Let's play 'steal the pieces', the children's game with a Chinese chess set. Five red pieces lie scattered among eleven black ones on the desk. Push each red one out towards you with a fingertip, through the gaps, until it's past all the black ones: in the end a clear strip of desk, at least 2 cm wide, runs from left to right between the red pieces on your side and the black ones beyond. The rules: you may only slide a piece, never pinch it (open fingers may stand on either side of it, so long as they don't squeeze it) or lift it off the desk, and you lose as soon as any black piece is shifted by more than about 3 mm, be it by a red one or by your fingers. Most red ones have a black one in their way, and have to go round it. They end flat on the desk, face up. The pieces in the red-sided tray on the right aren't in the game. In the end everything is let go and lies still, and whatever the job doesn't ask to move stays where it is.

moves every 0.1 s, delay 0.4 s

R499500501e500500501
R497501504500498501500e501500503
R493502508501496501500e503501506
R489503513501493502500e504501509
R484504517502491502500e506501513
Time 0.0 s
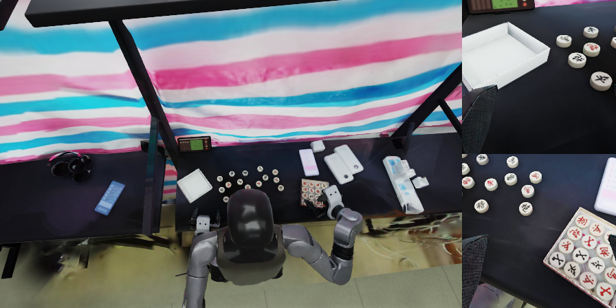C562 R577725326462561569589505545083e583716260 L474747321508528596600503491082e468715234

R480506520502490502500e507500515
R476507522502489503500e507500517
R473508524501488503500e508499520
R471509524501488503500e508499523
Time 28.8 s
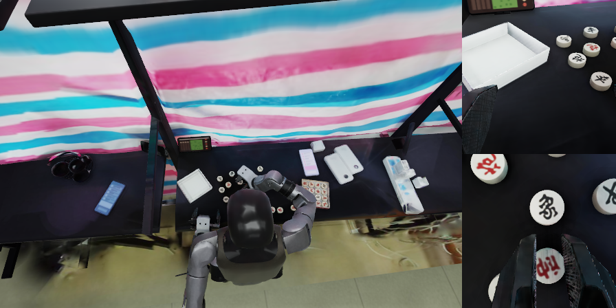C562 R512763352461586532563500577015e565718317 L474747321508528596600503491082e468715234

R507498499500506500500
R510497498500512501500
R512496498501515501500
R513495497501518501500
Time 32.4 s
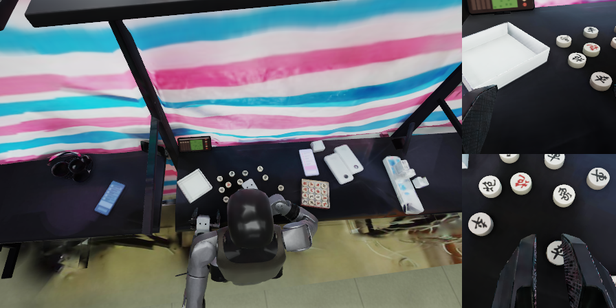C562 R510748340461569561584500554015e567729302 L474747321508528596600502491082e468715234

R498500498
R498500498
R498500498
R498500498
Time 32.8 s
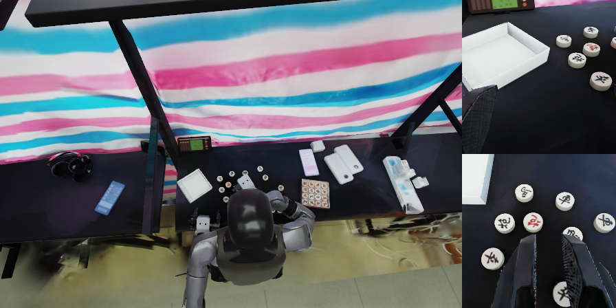C562 R504744344453561564581499559015e565729305 L474747321508528596600502491082e468715234

R498499499
R499499499
hold
hold
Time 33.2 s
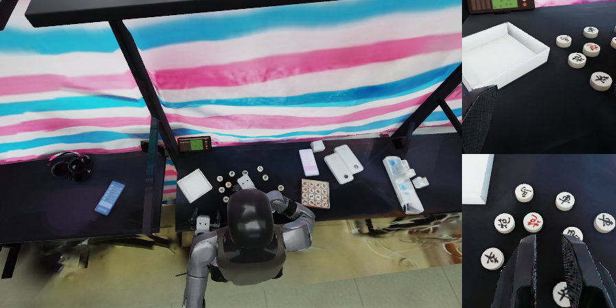C562 R504744344453561564581499559015e565729305 L474747321508528596600502491082e468715234

hold
R496502504498499498500
R492505508495499497500
R491509510493499495500
R495510507494500496500
R496510508494500495500
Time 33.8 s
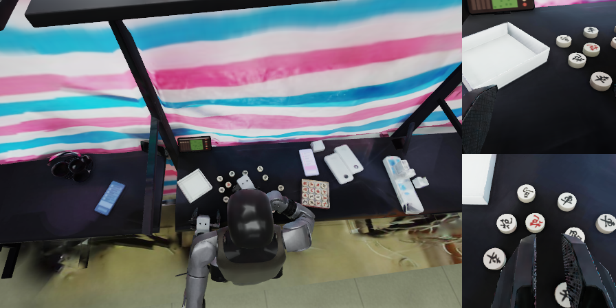C562 R504743344453561564580500560015e565728306 L474747321508528596600502491082e468715234

R494509509493501495500
R492510510492501494500
R495509507494501495500
R496510508494500495500
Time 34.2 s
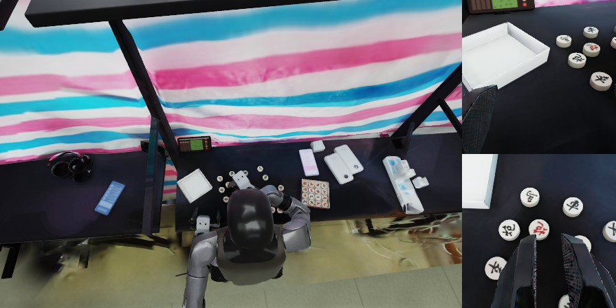C562 R500745347454566560579500561015e561727310 L474747321508528596600502491082e468715234

R494510509494500495500
R492511510493500495500
R494509507494501496500
R496510507494501496500
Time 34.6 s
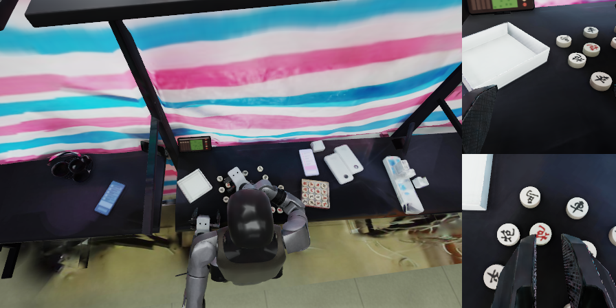C562 R498747350458572555580500560015e556725314 L474747321508528596600502491082e468715234

R494511508494500496500
R493512510494500495500
R496509508495501496500e486496504
R498511507496501496500e488497502
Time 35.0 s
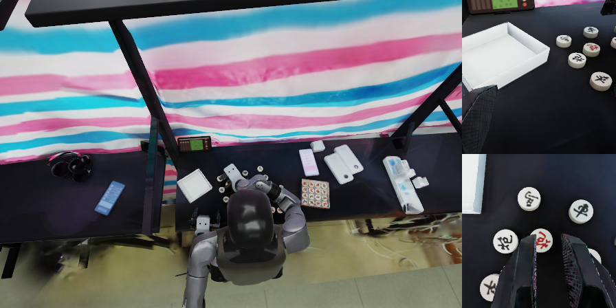C562 R495750353462578551580500560015e552723317 L474747321508528596600502491082e468715234

R497511508496501497500
R497513510497501496500
R497510507497501497500
R498511506
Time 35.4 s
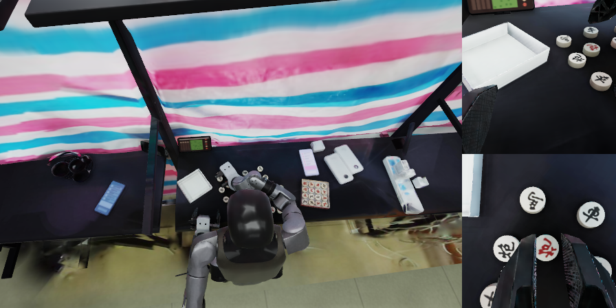C562 R492754354465583545579500561015e547720319 L474747321508528596600502491082e468715234

R498512505499501499500
R498514506499500499500
R498510505
R500510504
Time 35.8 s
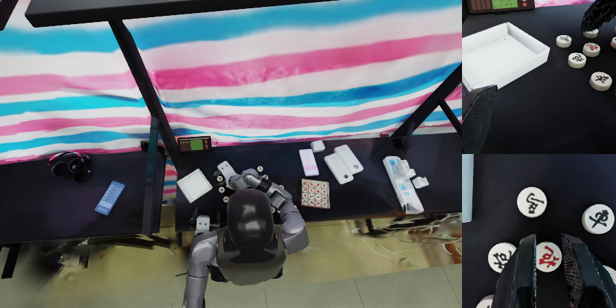C562 R491759356469586541580500560015e543719320 L474747321508528596600502491082e468715234

R499511503
R501508502
R502504500
R503500497
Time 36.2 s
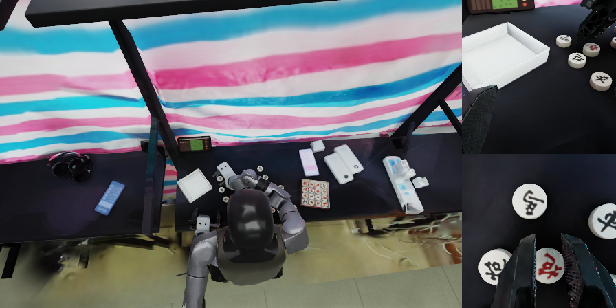C562 R490763357470587540580500560015e542719320 L474747321508528596600502491082e468715234

R504498496
R506497493
R507497490
R507497488500501500500
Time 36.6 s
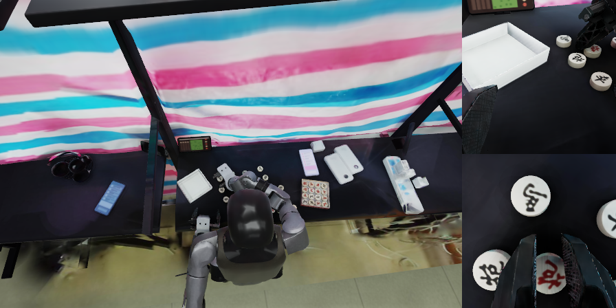C562 R490766356470587539580501560015e543720319 L474747321508528596600502491082e468715234

R506496489
R506496489
R506496488
R506497488
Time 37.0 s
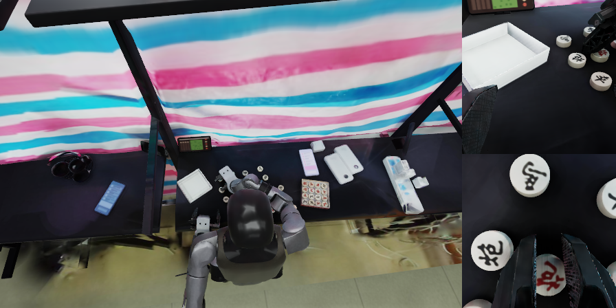C562 R493767353470587540580500560015e545723318 L474747321508528596600502491082e468715234

R505497488
R505497488
R506497487
R506497487
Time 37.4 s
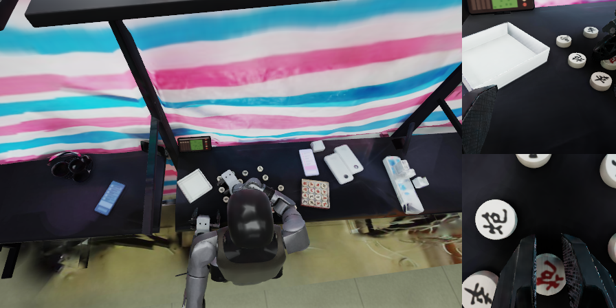C562 R495766348471587540581500559015e548726315 L474747321508528596600502491082e468715234

R505497487500498501500
R505497487
R505498487
R505499486
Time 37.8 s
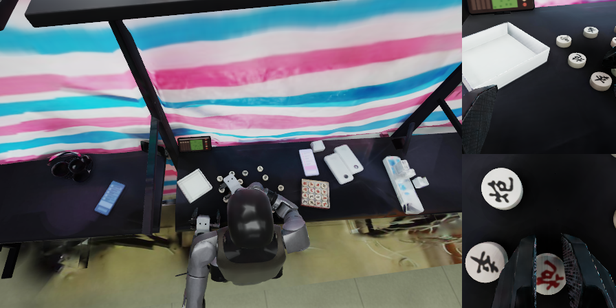C562 R498766344471587540581499559015e551728311 L474747321508528596600502491082e468715234

R504498486501498500500
R504499485
R504499485500497500500
R504500484500497500500
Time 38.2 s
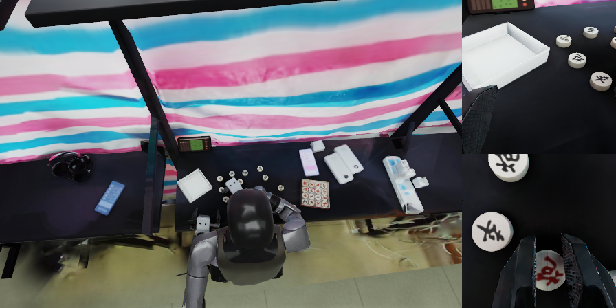C562 R500766339470587540580500560015e554730308 L474747321508528596600502491082e468715234

R505499484500497500500
R505500484500497500500
R504500484500497500500
R504500484500497500500
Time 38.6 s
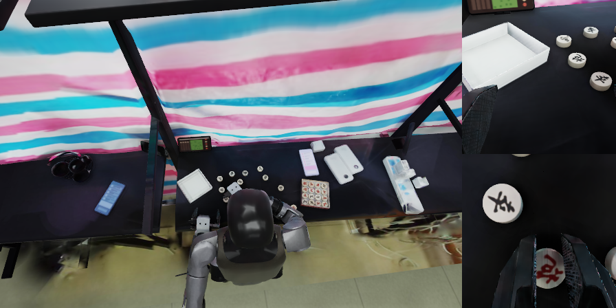C562 R502766334469586540579500561015e556732305 L474747321508528596600502491082e468715234

R505500484500497499500
R505500485500497499500
R504500485499497500500
R502493490
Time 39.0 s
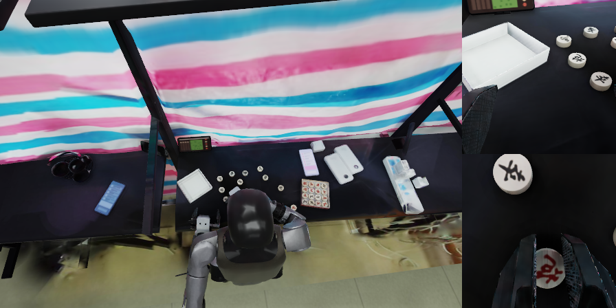C562 R503766329468586540578500563015e558733302 L474747321508528596600502491082e468715234

R500486495
R514476509504499504500
R529469520509499508500
R539464528513499511540
